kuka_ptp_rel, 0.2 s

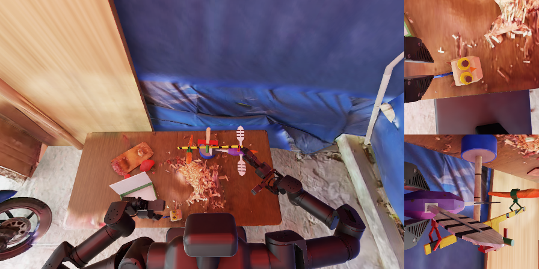R joints -25 -78 63 -108 31 -4 -29, 490 -206 200, 76 65 -3, 0 4 100, 44. L joints 58 68 30 -156 -10 45 -70, 188 247 89, -1 -26 -97, -100 5 0, 20. Camera 64 8 1268, 45 1 -90, -1 -100 -1

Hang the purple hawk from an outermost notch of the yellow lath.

R: PTP_REL {A1 0.55, A2 3.25, A3 0.69, A4 3.70, A5 0.72, A6 -1.15, A7 -2.94}
R: GRIP(0.0)
L: GRIP(20.3)
